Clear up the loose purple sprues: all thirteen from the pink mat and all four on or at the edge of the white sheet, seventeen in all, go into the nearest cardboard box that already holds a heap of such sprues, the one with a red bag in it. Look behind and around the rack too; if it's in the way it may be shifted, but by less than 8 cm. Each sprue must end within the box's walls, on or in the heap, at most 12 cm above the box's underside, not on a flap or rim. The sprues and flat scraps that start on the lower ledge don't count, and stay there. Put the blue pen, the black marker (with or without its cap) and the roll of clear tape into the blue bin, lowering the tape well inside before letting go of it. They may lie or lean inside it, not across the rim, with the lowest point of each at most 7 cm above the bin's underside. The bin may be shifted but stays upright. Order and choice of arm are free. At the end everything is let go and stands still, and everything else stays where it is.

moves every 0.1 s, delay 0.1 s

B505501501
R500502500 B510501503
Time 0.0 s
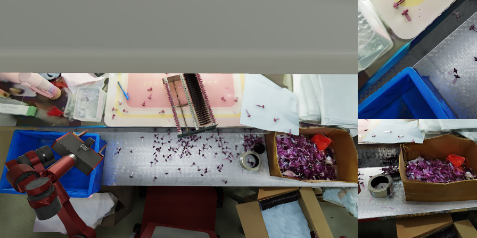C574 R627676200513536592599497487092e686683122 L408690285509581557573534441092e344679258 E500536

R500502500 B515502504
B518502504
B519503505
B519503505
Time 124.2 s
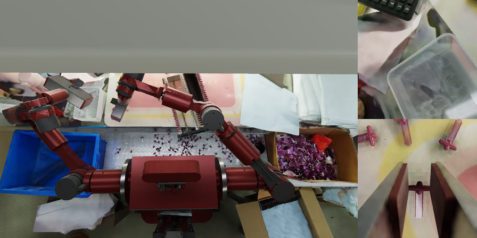C574 R426714328468594512533499594016e525650302 L387690347501581558581534452092e327679310 E500536

R502495499
hold
hold
hold
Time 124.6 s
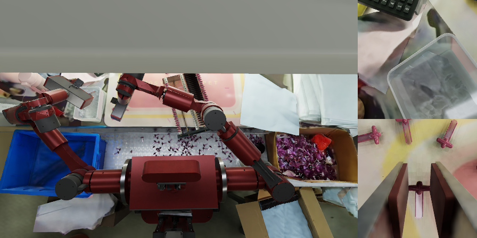C574 R427712328468594512533499594016e526648302 L387690347501581558581534452092e327679310 E500536

hold
R506498505501501499490e503497501
R523493516503502496490e512487504
R548485529505505492490e525475506
R574476541507508489490e539463506
R600468546507512486490e552453503
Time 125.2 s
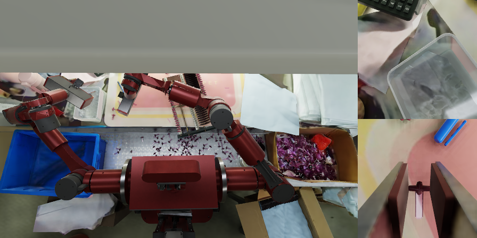C574 R446706340480596520539489592016e537638303 L387690347501581558581534452092e327679310 E500536

R626460544506516483490e563446495
R645454535504521483490e573443485
R662452517501525484490e581443472
R669453493497528486490e587448460
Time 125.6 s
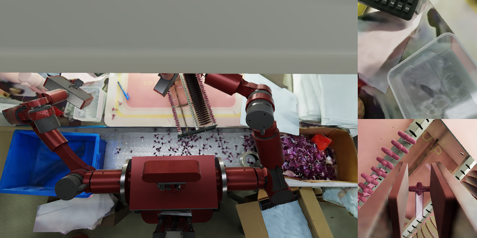C574 R498691354508596527556473578016e561619301 L387690347501581558581534452092e327679310 E500536

R599474490497517493490e552473475
R593479475495517496490e552478468
R635478446490526495490e577473447
R638482424487529499490e586480436
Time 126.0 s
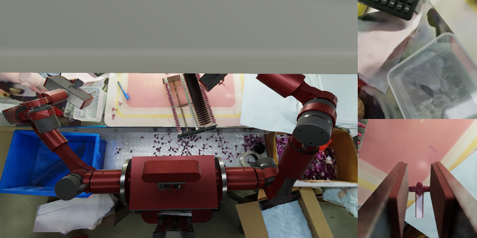C574 R561676343530595510578470555016e594604283 L387690346501581558581534452092e327679310 E500536

R616493413485528503490e582492435
R590502412484524506490e571503440
R565510417484518508490e561510447
R544511430486514508490e549513456
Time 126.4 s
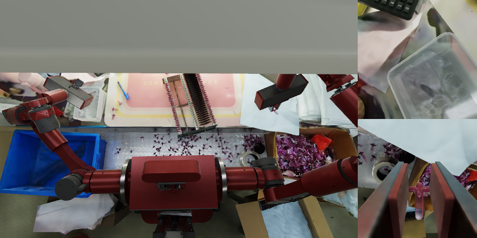C574 R602677307522595477595485529016e624601260 L387690347501581558581534452092e327679310 E500536

R527510448490509507490e535513469
R514506470494505505490e520509481
R505502489498502502490e507503493
hold
